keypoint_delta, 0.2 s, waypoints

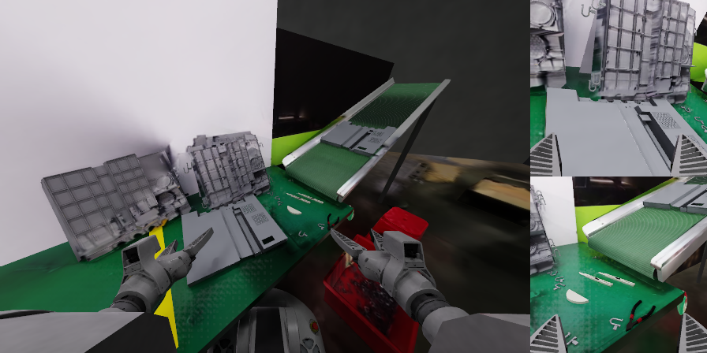R 298 407 335, 4 35 94, 100 -2 -3, 119. L -237 434 332, 0 39 92, 94 -32 14, 119. Base. Camera 603, 1 50 87, 100 -2 0

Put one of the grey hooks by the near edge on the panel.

R500500500500500500500500500 L500500500 B510497503
